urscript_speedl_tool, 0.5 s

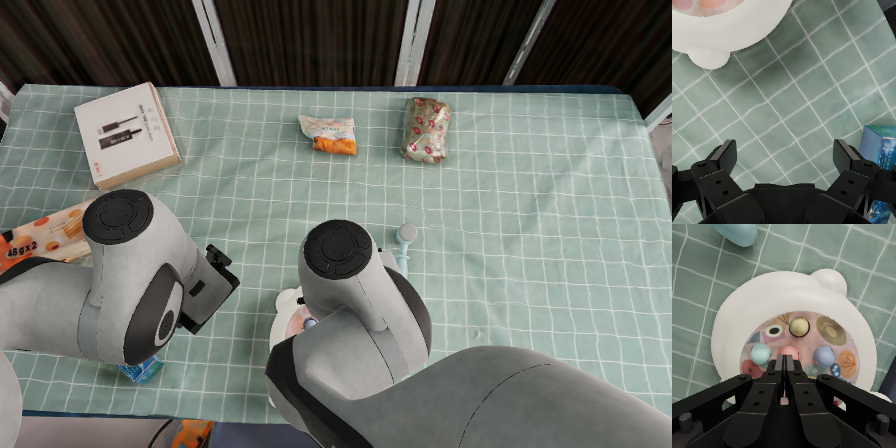R 0 770 165, 0 100 0, 28 0 -96, 1. L -221 761 194, 0 100 -1, -61 -1 -79, 85. Camera 873, 0 92 40, 100 0 0

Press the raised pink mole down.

speedl(in_tool([-0.001, 0.000, 0.000, 0.00, 0.00, -0.01]), a=5) # right
rq_move(255) # right
speedl(in_tool([-0.001, 0.002, -0.001, 0.00, 0.00, 0.00]), a=5) # left
rq_move(1) # left
